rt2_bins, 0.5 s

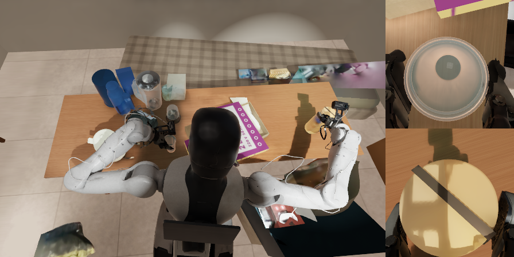R 483 -701 194, 86 -12 -50, -13 -99 0, 91. L 265 182 134, 15 -63 -76, -97 -22 -1, 75. Camera -194 46 1203, 46 1 -89, 7 -100 2

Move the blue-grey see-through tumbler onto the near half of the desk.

0 128 127 122 128 128 128 109 128 129 120 129 129 126 124
